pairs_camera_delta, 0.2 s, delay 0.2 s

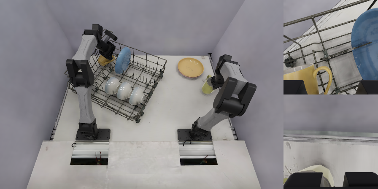R 466 -40 889, 46 39 80, 5 89 -46, 4. L -231 -255 968, 36 11 93, 71 61 -35, 25. Camera 855, 0 -49 -87

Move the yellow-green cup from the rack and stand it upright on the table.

R: position x=+0 y=+10 z=+19 rotation rx=-0.9 ry=+0.1 rz=-0.6 grip=-4 | L: position x=+0 y=-2 z=-1 rotation rx=+0.4 ry=+0.1 rz=+0.1
